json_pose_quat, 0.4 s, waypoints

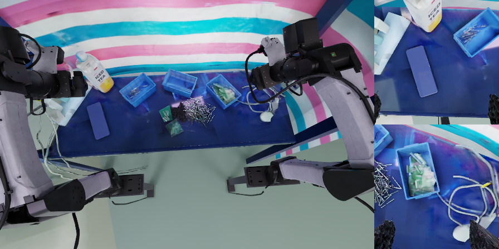R 309 -233 260, 44 16 -88, 34 -94 0, 68. L 277 361 311, 45 1 -89, 1 -100 -1, 94. Camera -28 34 798, 32 -2 -95, -7 -100 0
{"right": {"position": [0.309, -0.233, 0.260], "rotation": [0.042, -0.956, -0.166, -0.239], "gripper": 0.068}, "left": {"position": [0.277, 0.361, 0.311], "rotation": [0.006, -0.973, -0.004, -0.232], "gripper": 0.094}}

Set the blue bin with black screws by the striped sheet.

{"right": {"position": [0.344, -0.145, 0.221], "rotation": [0.071, -0.928, -0.264, -0.253], "gripper": 0.055}}
